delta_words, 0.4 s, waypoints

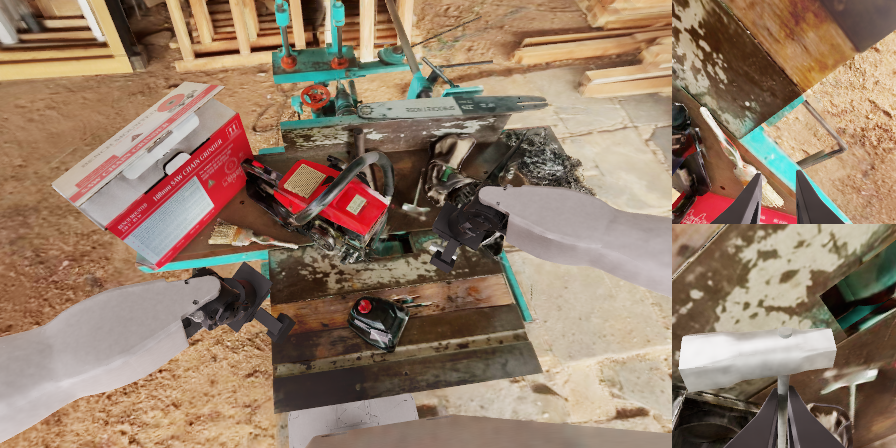R 258 702 349, -3 98 21, -85 -13 50, 6. L -161 647 190, 6 95 31, -58 29 -76, 21. Base. Head -8 61. Camera 788, 0 88 48, 100 0 0

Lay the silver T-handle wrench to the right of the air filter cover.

R right 3 down 6 near 72 cw 18 close 6 L left 77 up 9 near 2 tipaway 6 ccw 7 tipright 3 open 1 B500500500 E500501
